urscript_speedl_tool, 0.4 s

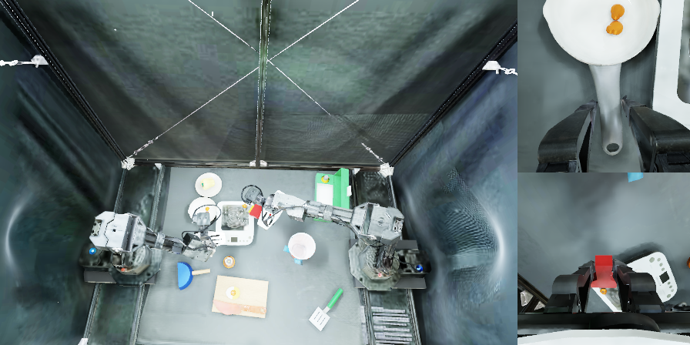R 76 1151 361, -7 99 9, -53 4 -85, 22. L -186 1228 312, -15 83 54, 98 8 16, 23. Camera 1263, 2 90 43, 100 -3 0

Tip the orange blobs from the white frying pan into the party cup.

speedl(in_tool([-0.001, -0.001, 0.001, 0.00, 0.00, 0.00]), a=5) # right
rq_move(255) # right
speedl(in_tool([0.000, 0.000, 0.000, 0.00, 0.00, 0.00]), a=5) # left
rq_move(255) # left
